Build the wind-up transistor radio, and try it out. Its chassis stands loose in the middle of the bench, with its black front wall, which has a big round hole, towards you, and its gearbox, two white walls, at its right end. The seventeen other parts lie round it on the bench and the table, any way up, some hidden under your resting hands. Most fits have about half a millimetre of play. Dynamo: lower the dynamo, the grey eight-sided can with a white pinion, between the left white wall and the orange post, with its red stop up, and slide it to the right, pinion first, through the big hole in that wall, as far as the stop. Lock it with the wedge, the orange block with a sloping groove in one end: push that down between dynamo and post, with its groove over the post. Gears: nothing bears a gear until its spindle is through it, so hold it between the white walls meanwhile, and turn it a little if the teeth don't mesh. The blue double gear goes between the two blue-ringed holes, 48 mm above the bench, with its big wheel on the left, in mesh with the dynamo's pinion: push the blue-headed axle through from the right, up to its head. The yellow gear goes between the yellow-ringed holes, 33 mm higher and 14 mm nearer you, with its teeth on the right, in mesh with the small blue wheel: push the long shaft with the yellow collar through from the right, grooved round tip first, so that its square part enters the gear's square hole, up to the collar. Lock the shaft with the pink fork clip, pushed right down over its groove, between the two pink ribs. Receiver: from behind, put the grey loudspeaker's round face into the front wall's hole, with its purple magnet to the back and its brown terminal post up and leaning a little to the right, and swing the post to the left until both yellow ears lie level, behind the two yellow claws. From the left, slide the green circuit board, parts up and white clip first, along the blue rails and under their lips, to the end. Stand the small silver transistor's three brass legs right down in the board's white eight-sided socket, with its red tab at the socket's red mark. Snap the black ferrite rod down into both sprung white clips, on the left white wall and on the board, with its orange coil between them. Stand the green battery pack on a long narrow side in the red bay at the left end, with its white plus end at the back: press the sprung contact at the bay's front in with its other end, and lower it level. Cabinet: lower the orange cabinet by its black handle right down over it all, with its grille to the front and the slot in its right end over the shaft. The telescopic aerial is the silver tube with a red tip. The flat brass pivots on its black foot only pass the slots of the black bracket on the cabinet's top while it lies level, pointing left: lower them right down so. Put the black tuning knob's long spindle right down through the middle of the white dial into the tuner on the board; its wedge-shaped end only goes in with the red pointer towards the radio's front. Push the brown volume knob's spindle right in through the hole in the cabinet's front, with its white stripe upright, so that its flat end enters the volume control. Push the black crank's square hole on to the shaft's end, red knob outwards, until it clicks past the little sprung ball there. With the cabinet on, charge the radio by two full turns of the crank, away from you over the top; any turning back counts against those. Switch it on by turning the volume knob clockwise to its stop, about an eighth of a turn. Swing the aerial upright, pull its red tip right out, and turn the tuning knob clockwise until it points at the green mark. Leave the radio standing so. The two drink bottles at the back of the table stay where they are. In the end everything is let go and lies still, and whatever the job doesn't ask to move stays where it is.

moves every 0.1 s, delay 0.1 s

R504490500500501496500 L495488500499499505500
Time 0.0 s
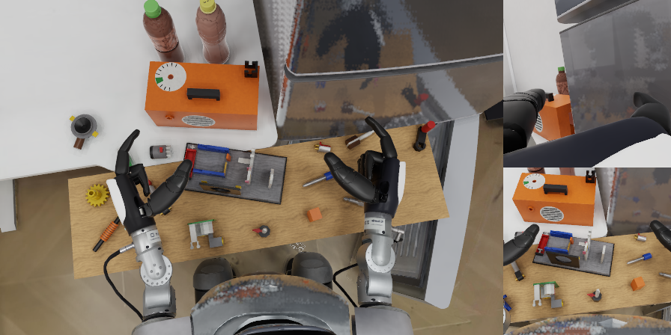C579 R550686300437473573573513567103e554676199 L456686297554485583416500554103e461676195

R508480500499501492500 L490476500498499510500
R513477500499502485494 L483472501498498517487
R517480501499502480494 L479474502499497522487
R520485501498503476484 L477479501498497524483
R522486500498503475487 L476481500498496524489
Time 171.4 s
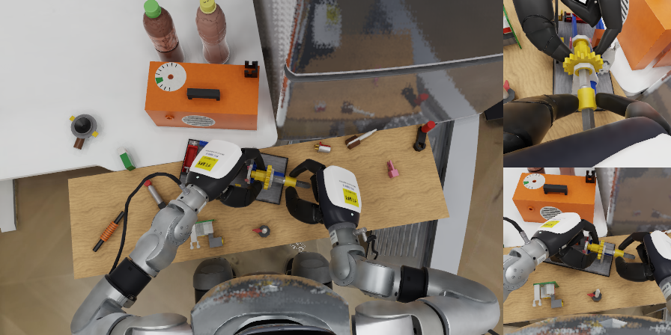C579 R522705283429562534530483594018e583658227 L506706287575565495518488598023e438668221

hold
hold
R497500500
R494501501
R494501501
R496500501
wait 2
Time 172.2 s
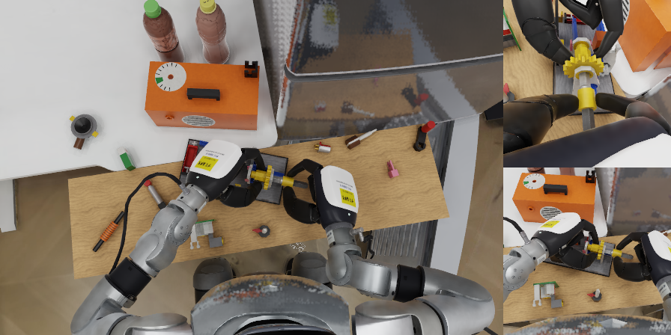C579 R521705284429562534530483594018e582660228 L506706287575565495518488598023e438668221

R498500501
R498499501
hold
hold
R497500501500499499490
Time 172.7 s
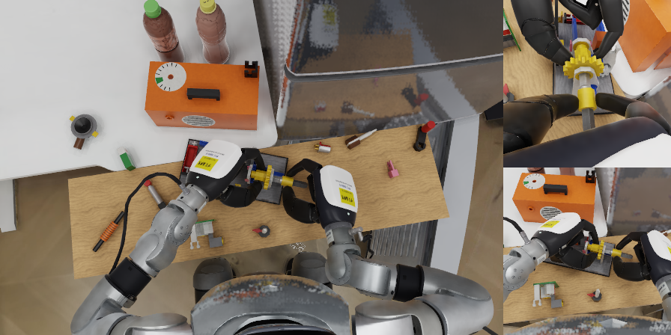C579 R521705284429562534530483594019e582660228 L506706287575565495518488598023e438668221

R494500502
R494500501
R497500500
hold
hold
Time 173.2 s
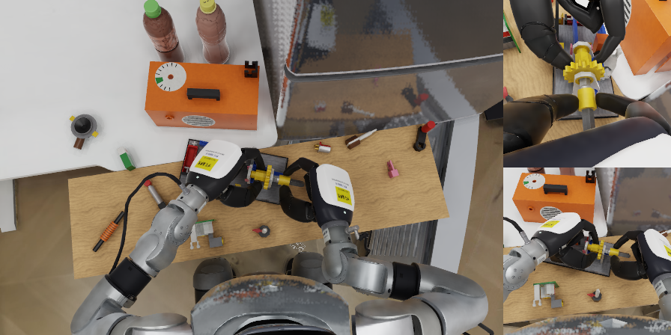C579 R519705284430563534529482594019e581662229 L506706287575565495518488598023e438668221

hold
R497500500
R494501501
R495501501
R497501500
hold
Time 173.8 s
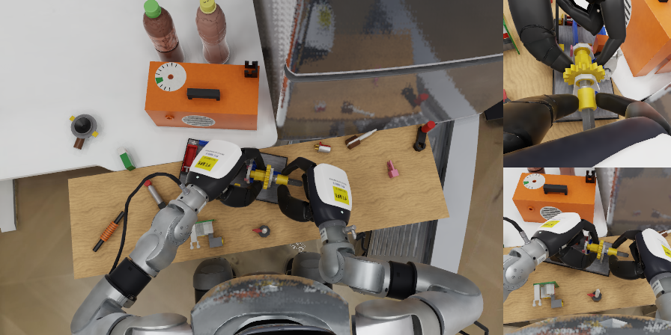C579 R518705285430563534529482594019e580663230 L506706287575565495518487598023e438668221

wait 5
R497500500
R495500501
R494500501
R494500501
R497500500
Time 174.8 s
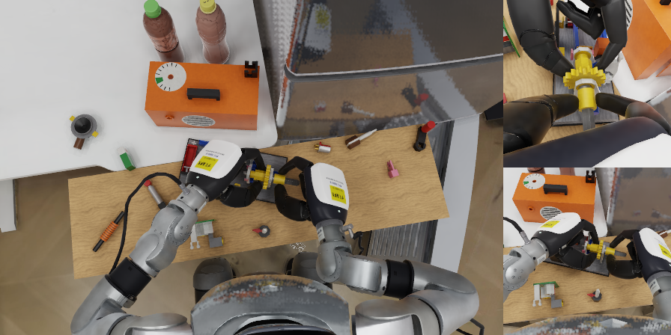C579 R516705285430563534529482594019e579664230 L506706287575565495518488598023e438668221

hold
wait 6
R498498500500500501490
R497496501501500501490
R497496501
R498496502
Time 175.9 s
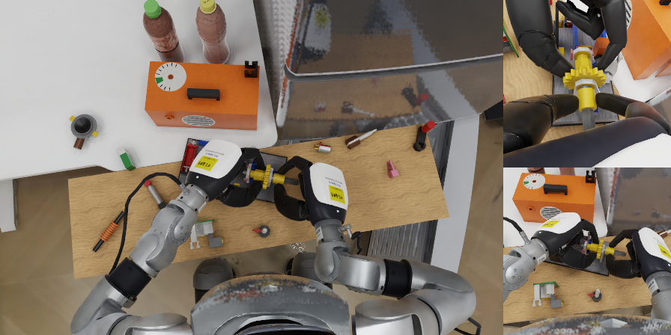C579 R516705285430563534529482594019e578664231 L506706287575565495517487598023e438668221

R498497501
R498498501
R498499500
R498500500500500501490
R498501499
R498502498499499501490
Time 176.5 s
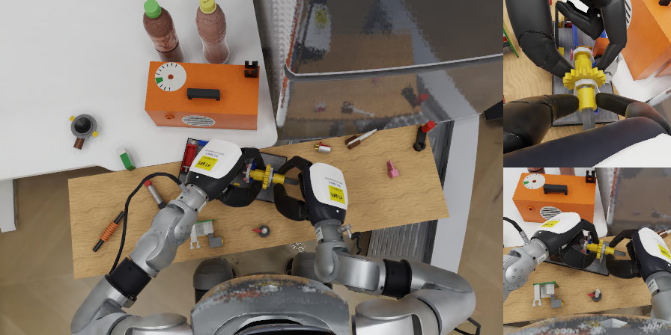C579 R516705285430563534530481594019e578665231 L506706287575565495517487598024e438668221

R498502497
R497502497
R497501497
R496500497
R497499498e500498505
R497498499e501497505
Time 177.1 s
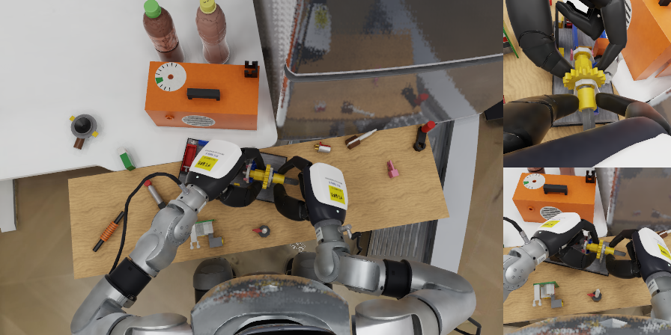C579 R516705285430563534529481594019e578664231 L506706287575565495517487598024e438668221

R497499499
R498499499
R498499499
R498499499
R498499499
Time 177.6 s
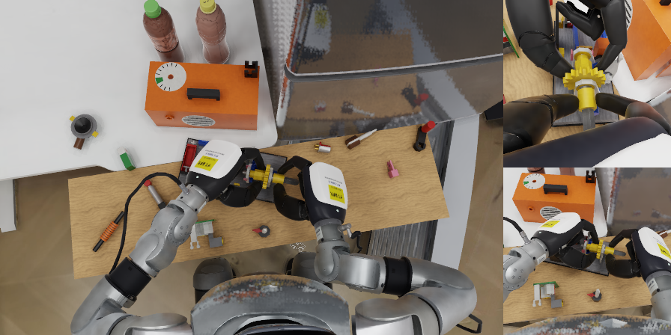C579 R516705285430563534529482594019e578664232 L506706287575565495518488598024e438668221

R498499499
R498499499
R498499499
R498500499
R498500499
R498500500
R499501501500501500490
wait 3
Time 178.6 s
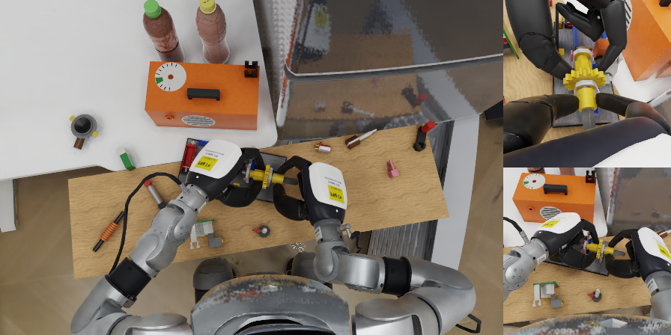C579 R515705285430562534529482594019e578664232 L506706287575565495517487598024e438668221

hold
hold
hold
hold
hold
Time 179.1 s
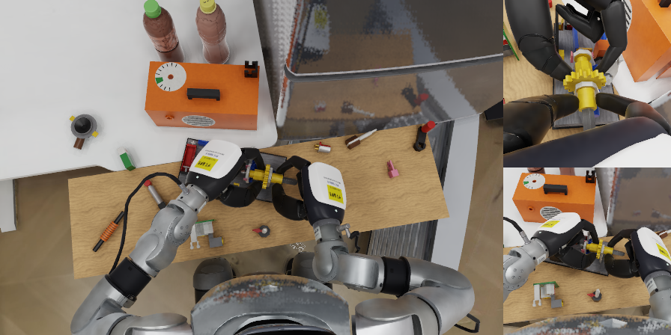C579 R515705285429562534530483594019e578664232 L506706287575565495518488598024e438668221

hold
R501500500500500499519
R500500499500500500519
R500500499500500500514
R500498501501500500505
R501498501
R501498501
R501498501
R501498501
R501498501
R501498501
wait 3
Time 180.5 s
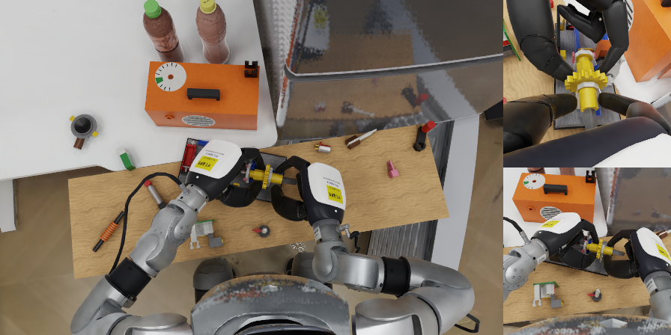C579 R515705285429562534530483594025e578664232 L506706287575565495518488598024e438668221

hold
hold
L500500500500500500513
L500500500500500500513
L500500500500500500508
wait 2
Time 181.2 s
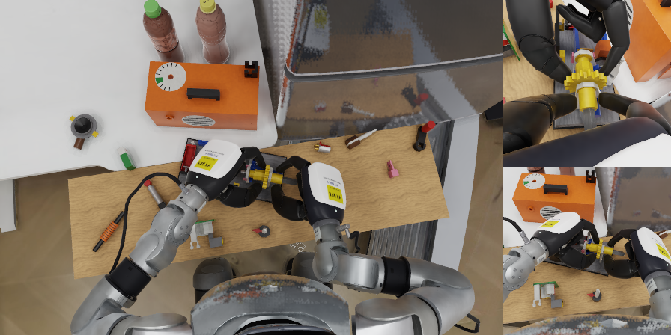C579 R515705285429562534529483594025e578664232 L506706287575566495517488598032e438668221

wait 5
L499499500
L497499500
L496497500
L494496502
L494494503
L494491504
L496492504
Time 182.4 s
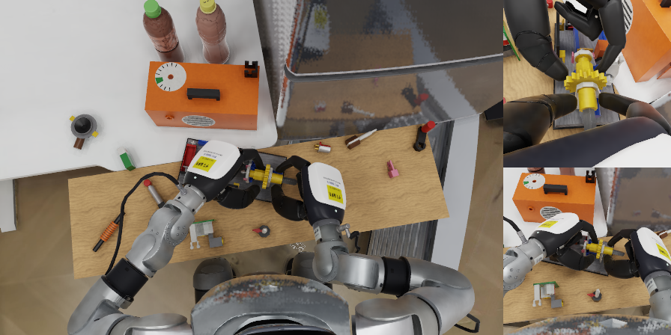C579 R515705285429562534529483594025e578664232 L504705286575566493519488597032e437667221

L495492505
L495491505
L495492505501497500500
L494492505501497500500
L494492505
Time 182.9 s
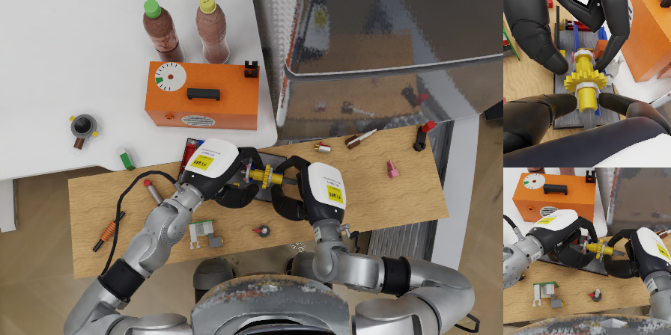C579 R515705285429562534529483594025e578664232 L504703286575566494519488597032e436666220

L494493505
L495495504
L496497504
L496498505
L496498505
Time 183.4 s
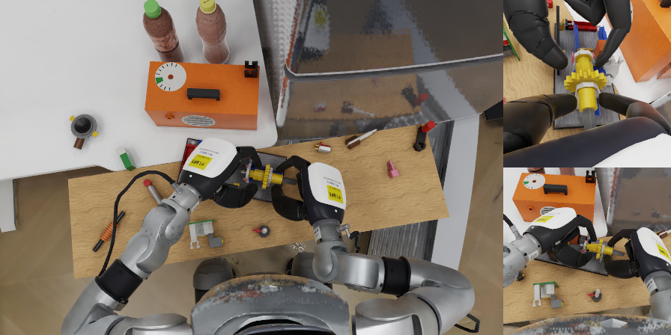C579 R515705285429562534529483594025e578664232 L503701286575566494519488597032e435665220

L496498505
L497499504
L498499503
L499499502
hold
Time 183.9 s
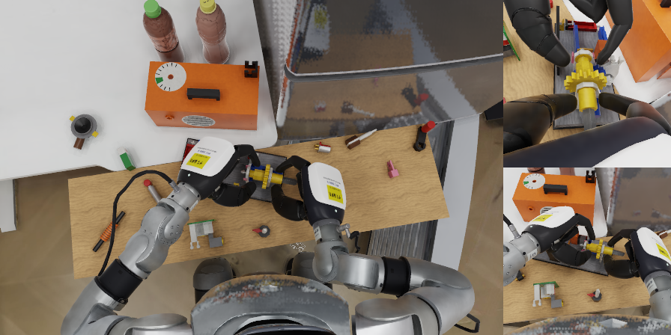C579 R515705285429562534529483594025e578664232 L502701287575566495517487598033e435664220

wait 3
L492490501501499501500
L485479503503498502500
L472473504506494505500
L464472505509491506500
L461473506511490508500
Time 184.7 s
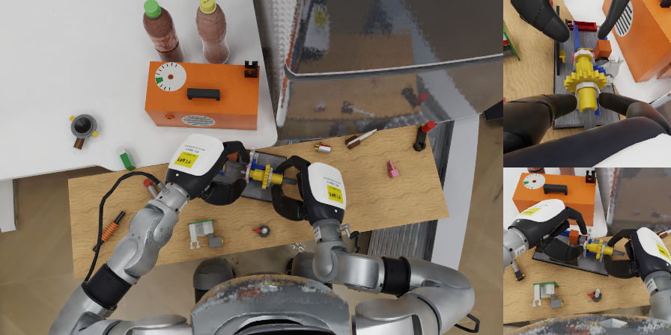C579 R515705285429562534529483594025e578664232 L493694287571570503512484598033e432659216

L462472509512490507500
L465474510512491507500
L463475510512491508500
L462475510512491508500
L463475509512491508500
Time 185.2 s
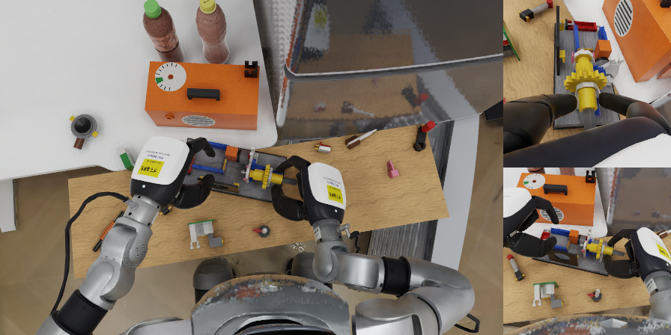C579 R515705285429562534529483594025e578664232 L478685289561576522501471596033e428650206

L463475509513491508500
L462475509513491509500
L461475509513491510500
L460475509513491511500
L459476508512491511500
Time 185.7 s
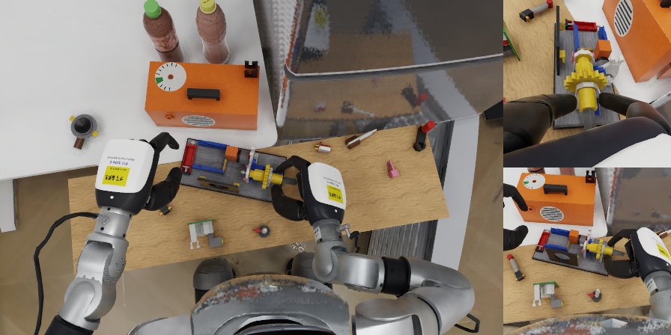C579 R515705285429562534529483594025e578664232 L463676291549577541493457590033e429645198

L459478508512491511500
L457479507511490511500
L455480507511489511500
L455481506510489510500
L455482506510489510500
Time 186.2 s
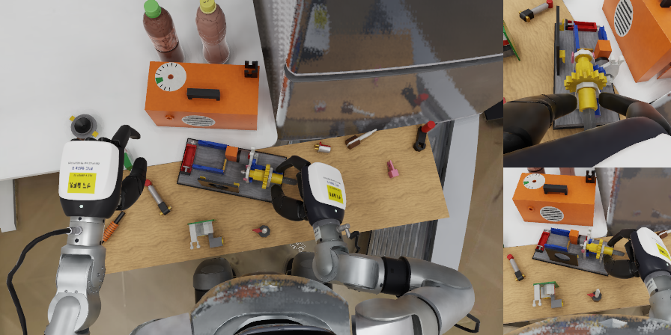C579 R515705285429562534529483594025e578664232 L448666293533574559489442580033e432645193

L454482505510489510500
L454483504509489510500
L453483503509488510500
L455485503509489510500
L458486503508489509500
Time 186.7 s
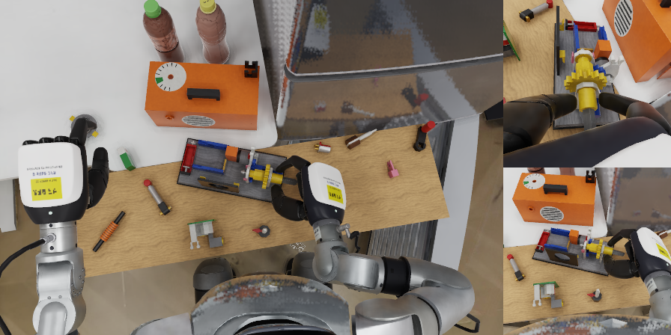C579 R515705285429562534529483594026e578664232 L432658295516567572487429569033e433646191

L466490502506491508500
L470493501504492507500
L472496500504493506500
L473497500503493505500e501506501
L477499500503494504500
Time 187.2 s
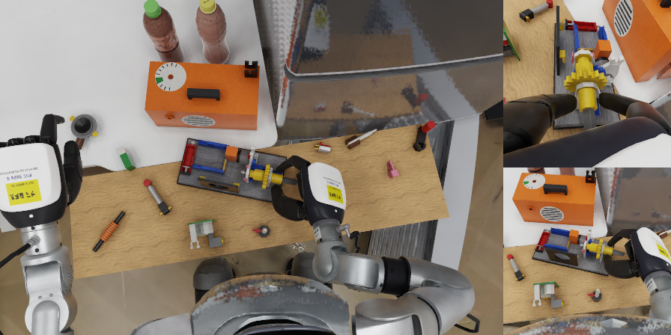C579 R515705285429562534529483594026e578664232 L423654296504561579487422561033e433647192

L481501499501495504500
L483503499500496504500
L483502499501496504500
L483501499501496503500
L484502499501496503500
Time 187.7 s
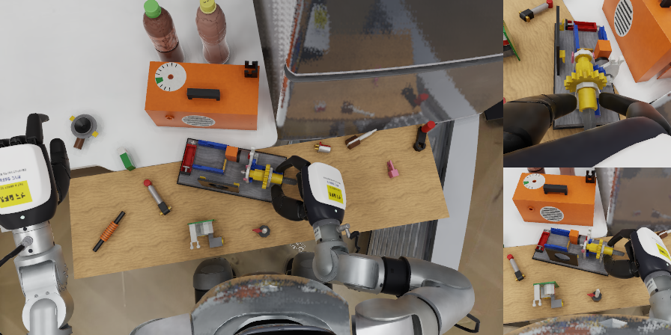C579 R515705285429562534529483594026e578664232 L418653296500559581487420558033e433649192

L487502499500496503500
L490502498499497502500
L491503498499497502500
L492502498
L492502498
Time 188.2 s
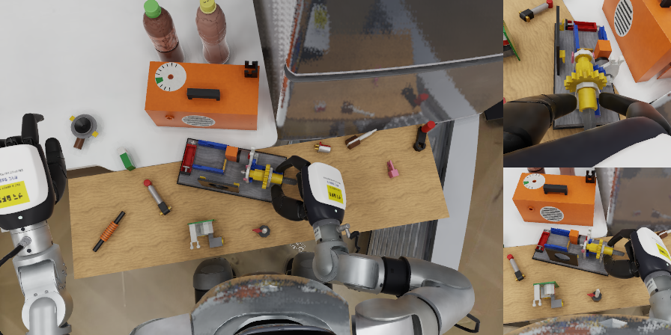C579 R515705285429562534529483594026e578664232 L417653296498558582487419557033e433649193

L493502498
L493502498
L494501499
L496500499
hold
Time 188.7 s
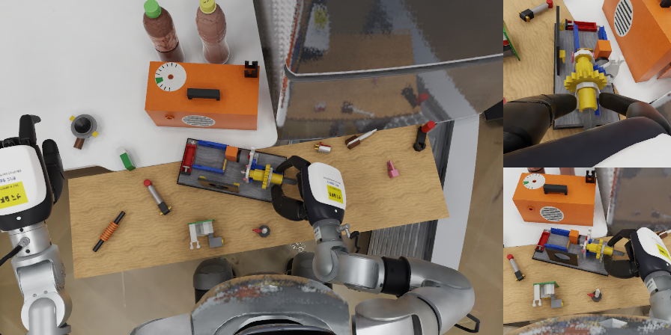C579 R515705285429562534529483594026e578664232 L415654296496559581487419558033e433649193

hold
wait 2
R504496499
R508492498
R511487497
R511484496
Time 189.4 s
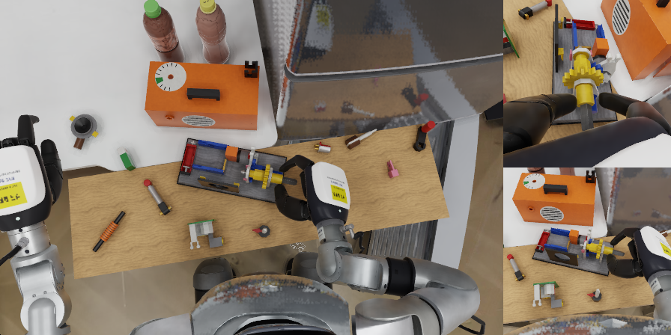C579 R518702285430563534529481594026e580661231 L415653296495558581487419558033e433649193

R514482495
R516480495
R517483496500497500500
R516486498502494499500
R521490501504489495507
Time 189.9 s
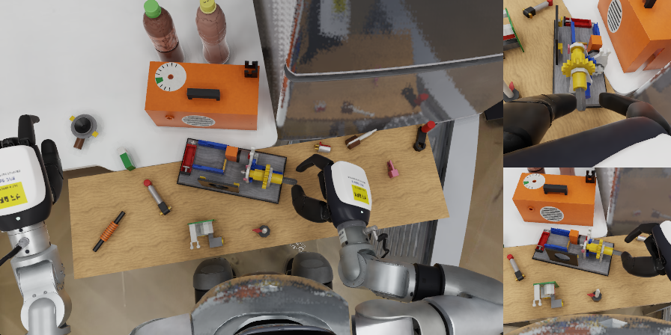C579 R527696283431565532527482595026e586648228 L415653296496558581487419558033e433649193

R524491504506486493507
R526496505506484490511
R524500505505483489510
R526504505504484486512
R528507505504485483510
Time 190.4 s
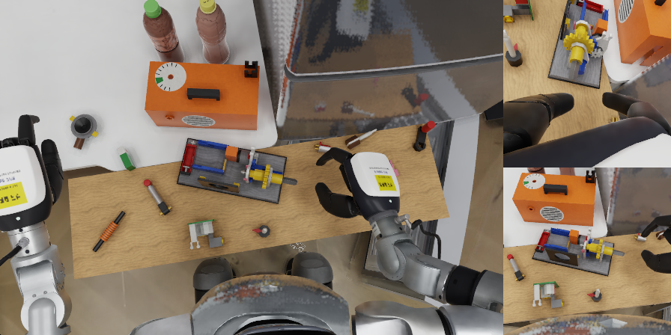C579 R538694285436573523501471596036e589630225 L415653296496558581487419558033e433649193

R530508505503487481513
R532507506503489479511
R534507507502491478513
R534506509503493478510
R534505510503494477510
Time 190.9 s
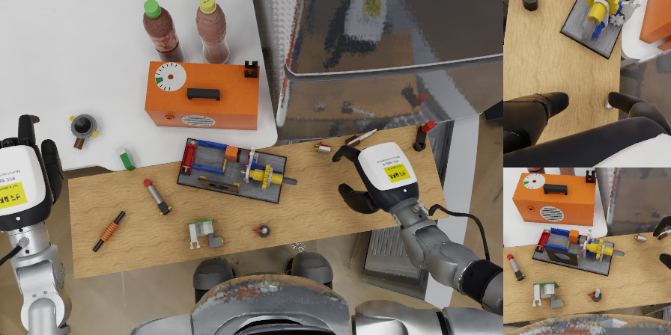C579 R549698287455588516475471592049e588625225 L415653296496558581487419558033e433649193

R536505510503496476508
R537504511502498475506
R538504511502500474500
R537503511503501474500
R537502511503502474500
